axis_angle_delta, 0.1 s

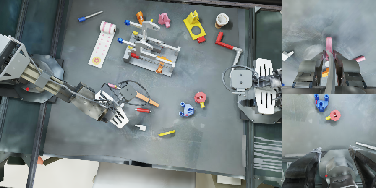R -36 -281 244, -1 25 -97, 100 2 -1, 50. L -102 126 41, 18 -12 -98, 68 73 4, 12. Camera -196 22 919, 19 1 -98, 9 -100 1

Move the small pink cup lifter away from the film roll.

right position: 0.0 0.0 0.0; rotation: -0.68 0.64 -0.35 0.1; gripper: 5.0
left position: -1.1 -0.5 -0.3; rotation: -0.13 -0.37 -0.92 0.8; gripper: 0.0
